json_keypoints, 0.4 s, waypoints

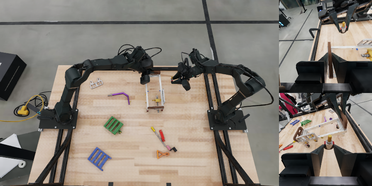R 214 -184 114, -12 80 -58, 98 0 -19, 25. L 269 -60 128, 12 -75 -65, -99 -6 -12, 8. Camera -318 14 1017, 44 1 -90, 1 -100 0
{"right": {"points": [228.1, -281.0, 183.6, 191.9, -184.6, 117.9, 236.4, -184.4, 109.3]}, "left": {"points": [254.8, 30.4, 205.3, 255.3, -60.6, 125.8, 283.3, -59.0, 129.2]}}

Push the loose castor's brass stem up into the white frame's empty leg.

{"right": {"points": [271.8, -255.1, 103.1, 262.3, -153.1, 39.9, 282.1, -151.9, 42.0]}, "left": {"points": [254.5, 30.1, 206.8, 258.8, -61.2, 128.4, 278.6, -60.2, 130.8]}}
